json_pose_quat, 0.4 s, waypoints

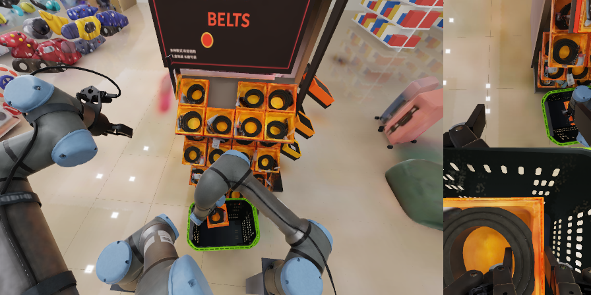R 349 58 515, -33 -13 -94, -23 97 -5, 32. L 369 364 1306, 48 1 -88, -1 -100 -2, 88. Camera -48 -45 1777, 64 4 -77, 8 -100 1
{"right": {"position": [0.349, 0.058, 0.515], "rotation": [0.172, 0.108, -0.978, 0.046], "gripper": 0.032}, "left": {"position": [0.369, 0.364, 1.306], "rotation": [0.007, -0.969, 0.005, -0.248], "gripper": 0.088}}

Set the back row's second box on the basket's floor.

{"right": {"position": [0.323, -0.001, 0.337], "rotation": [0.172, 0.230, -0.956, 0.052], "gripper": 0.000}}
